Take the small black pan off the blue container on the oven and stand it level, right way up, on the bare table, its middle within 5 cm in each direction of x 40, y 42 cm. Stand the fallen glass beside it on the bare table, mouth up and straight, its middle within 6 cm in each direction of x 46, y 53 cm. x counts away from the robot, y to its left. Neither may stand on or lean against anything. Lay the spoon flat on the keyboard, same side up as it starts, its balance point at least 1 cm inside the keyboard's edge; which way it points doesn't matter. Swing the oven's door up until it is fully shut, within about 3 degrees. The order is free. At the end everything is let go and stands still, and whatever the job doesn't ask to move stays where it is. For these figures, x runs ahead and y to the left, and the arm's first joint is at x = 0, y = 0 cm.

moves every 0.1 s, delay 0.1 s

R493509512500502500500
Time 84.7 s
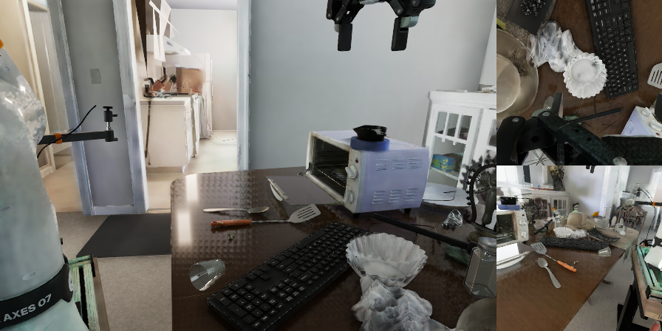C516 R542488363506599511453493588090e421426329

R486518525499504501500
R476531544499507501500
R467540558499510501500
R461546566499512500500
R457548568499513500500
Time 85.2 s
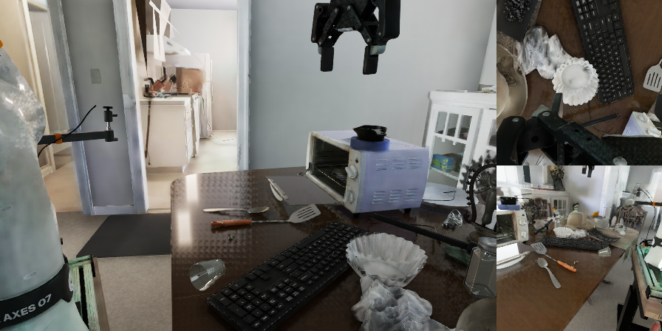C516 R535499378504600508460494591090e420426331

R456548567500513500500
R456548565500513500500
R458547564500513500500
R459548565500514501500
R461549566500514501500
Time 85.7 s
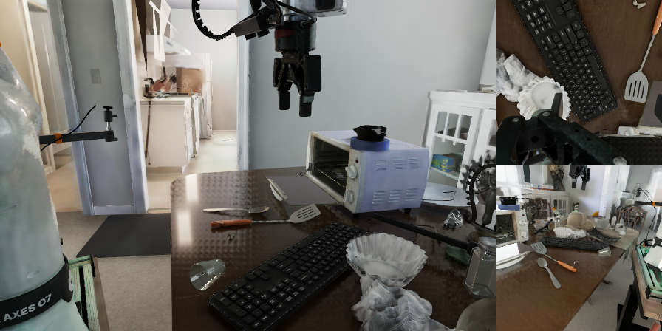C516 R519517404504600504473497596090e421426335

R462550568500514502500
R463551568500514502500
R464551569500514503500
R465552569500513503500
R466553569499513502500
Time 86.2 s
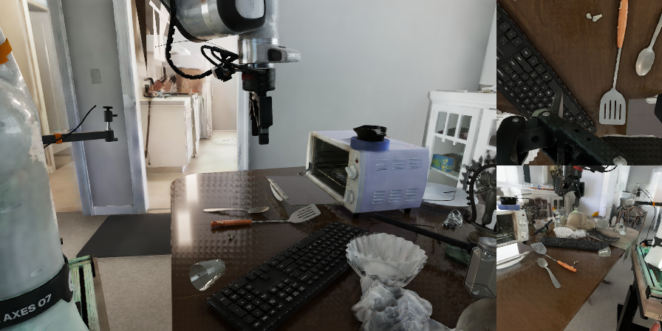C516 R504536429503600503489497599090e429426345

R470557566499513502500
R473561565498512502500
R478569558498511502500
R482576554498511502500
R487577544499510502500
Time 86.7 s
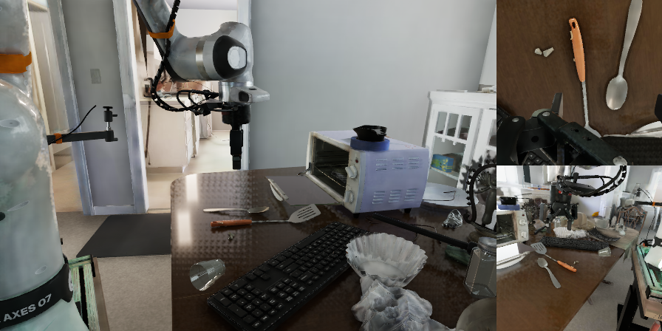C516 R491559450501600501502499600090e443432359

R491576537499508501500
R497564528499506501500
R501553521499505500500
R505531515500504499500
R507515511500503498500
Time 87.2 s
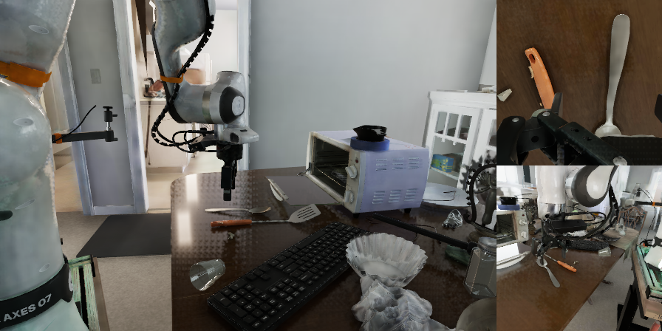C516 R487583458498600500509500600090e455441373

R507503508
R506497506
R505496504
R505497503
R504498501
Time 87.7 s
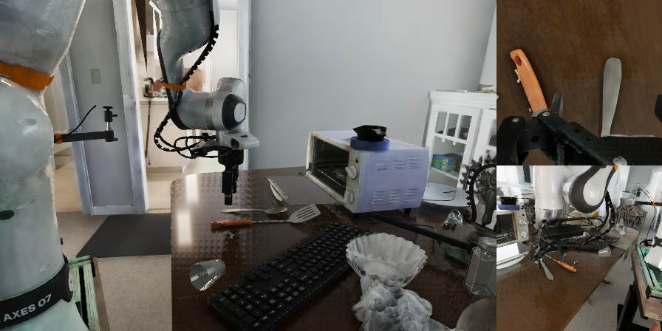C516 R488584460499600501510500599090e456443375

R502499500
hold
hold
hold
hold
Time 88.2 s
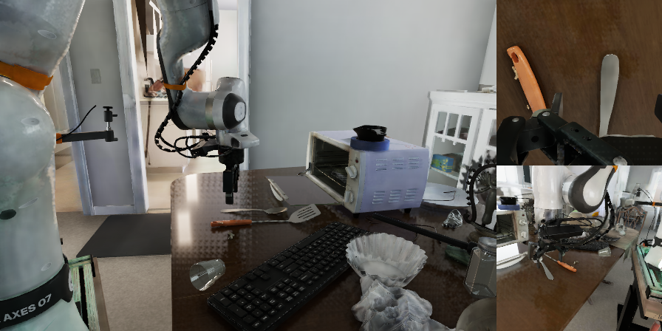C516 R488584460500600500511500599090e456444376

R515502498499500501460
R531504498499499501460
R542507498500499501460
R547511499500498501463
R538517499500497502473
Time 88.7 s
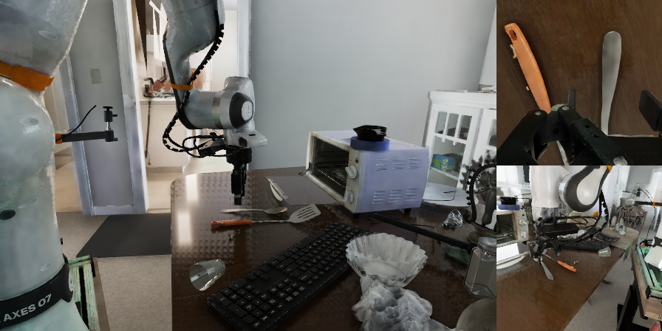C516 R498584459501600500512500599055e458445376

R527521501500497502483
R516524502500497502493
R510525503500497502500
R506518504501497502500
R504512504501497501500
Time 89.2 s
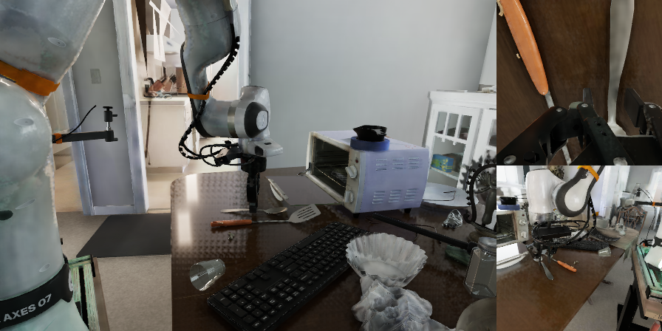C516 R505591458500600498512502599038e463449378

R504506505502497501500
R503503504502497500500
R503503504502497501500
R502503503502498501500
R502503503
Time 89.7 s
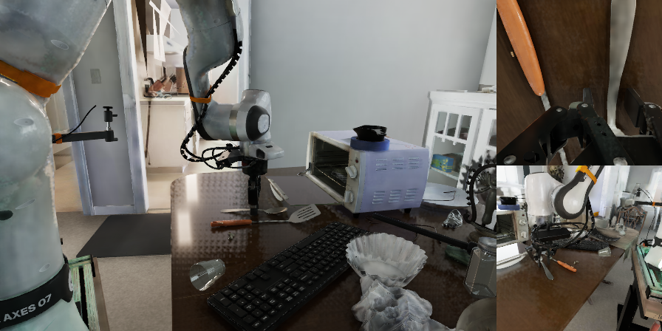C516 R506592459500600499511501599038e464451379

R501503502
R500502501
hold
R498500501
R497499502
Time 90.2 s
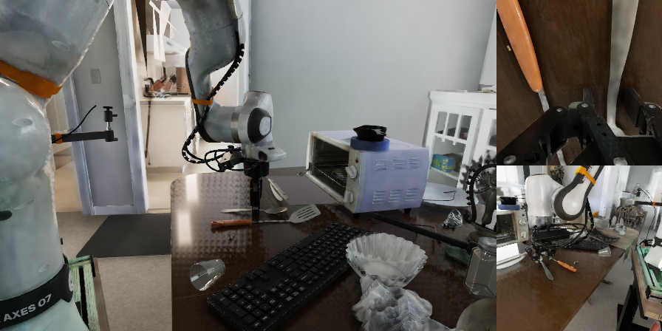C516 R507593459500600500510500600038e465452379

R497499502
R497499501
hold
hold
hold
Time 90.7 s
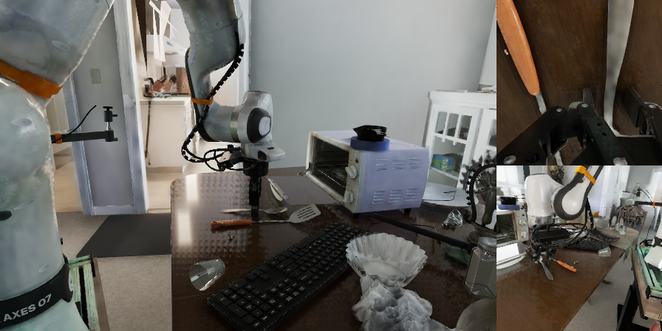C516 R506593460499600500510500599038e465452379

hold
R500499499500500500462
R500499499500500500462
R499499499500500500466
R499499499500500500476
R499499499500500500487
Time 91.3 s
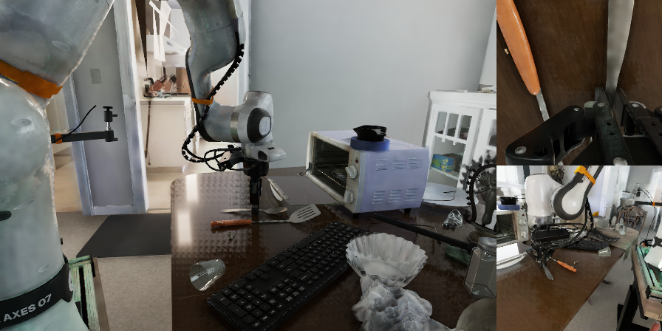C516 R506593460499600500510500599011e465452379

R499499499500500500490
R492483499500499500490
R484468499500499500490
R483442491499497499490
R483422481498495499490
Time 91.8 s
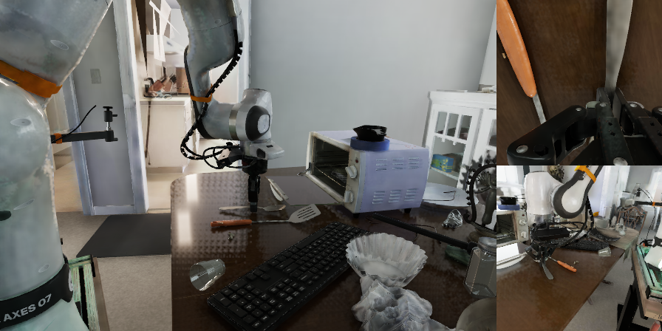C516 R504588462499600502509499600010e463448376

R499424454498487499490
R513434431498481499490
R528459411498475499490
R535480401498473499490
R536493401499471499490
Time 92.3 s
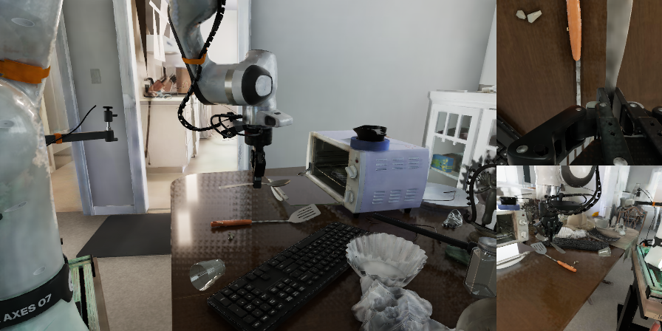C516 R510567443499600500485499599010e454436363

R536498405500471499490
R537498410501470498490
R538497412501470498490
R536507418501472498490
R534518424501474497490
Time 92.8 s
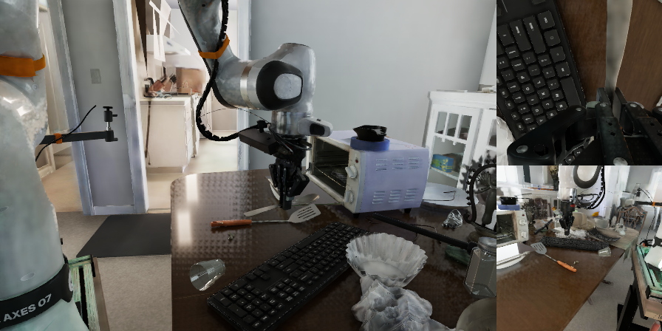C516 R525568408498600500449499586010e453432352

R523533446500482498490
R513544467500489498490
R506544486500494498490
R504541495500496498490
R505533498499497498490
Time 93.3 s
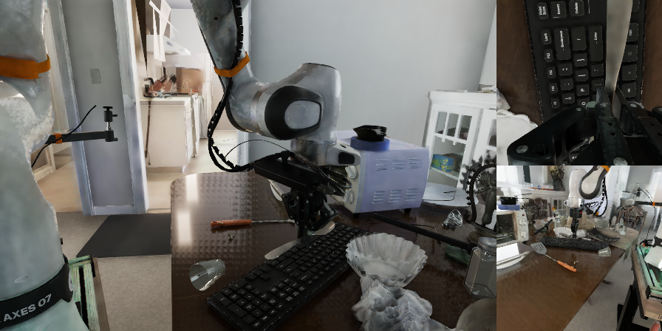C516 R530582394498600501437498578010e459434350

R506526497
R507516497
R508508498
R508503499
R508500500
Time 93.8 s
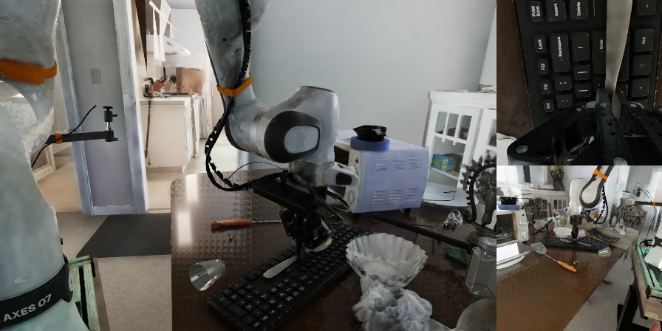C516 R530588393498600501436498577010e464437352

R506501501
R504501502
R502501502
hold
hold
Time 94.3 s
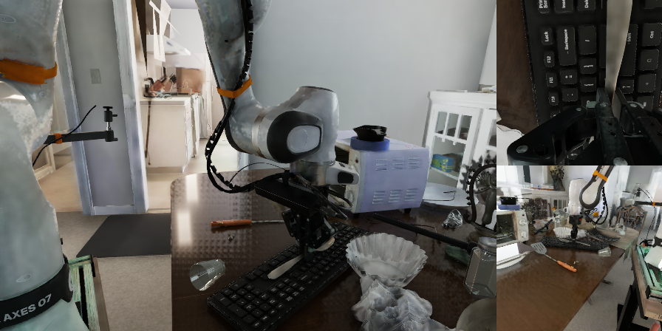C516 R532588393500600500435500576010e464438353

hold
hold
hold
R500500499500500500540
R500500499500500500540
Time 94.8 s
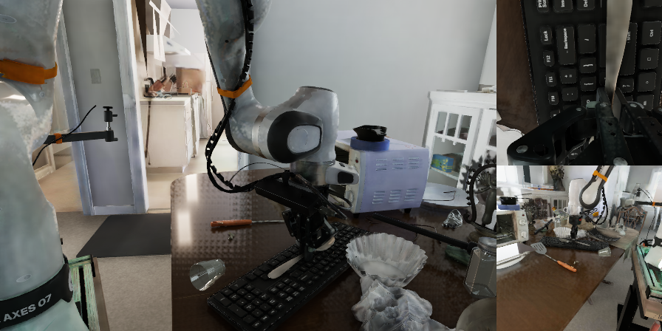C516 R532588393500600500436500577011e464438353

R500500499500500500540
R499500499500500501540
R498482499500500500530
R498464500501500500521
R479447496503498502511
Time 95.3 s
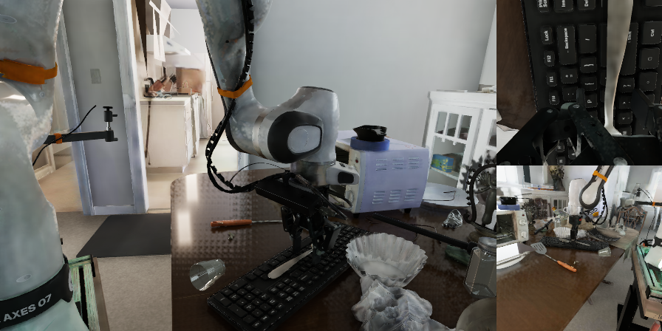C516 R533587394501600500436501577060e461436352

R458434492505495504500
R429444485508491506500
R407459478510488506500
R397476473511487506500
R396486471511487505500
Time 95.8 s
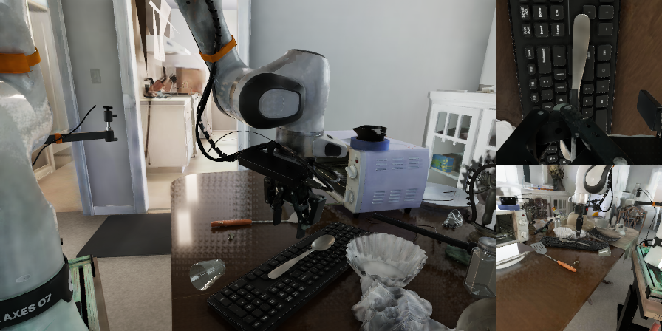C516 R515572392494599509431489571062e443429346

R411490475509488504500
R427490480508490503500
R452490486506493501500
R472491491505496500500
R484492495504497500500
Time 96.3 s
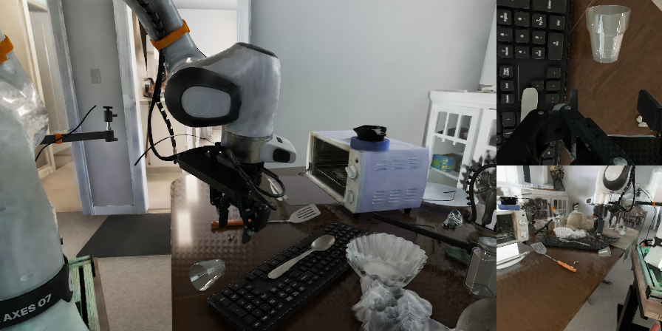C516 R492571386489598515425482563062e424425339

R490494497503498501500
R491495498503498501500
R492496498502498501500
R493496498
R495497499
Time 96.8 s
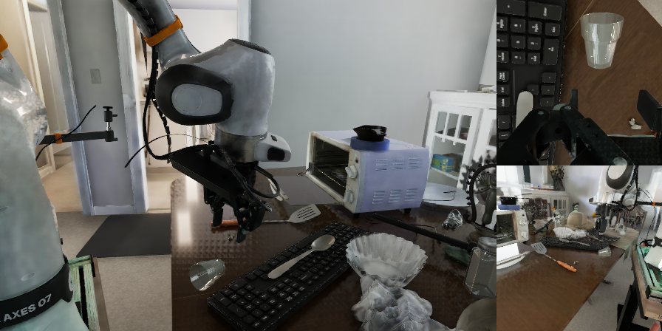C516 R490570386488598517424480562062e420425337

R497498499
hold
hold
hold
hold
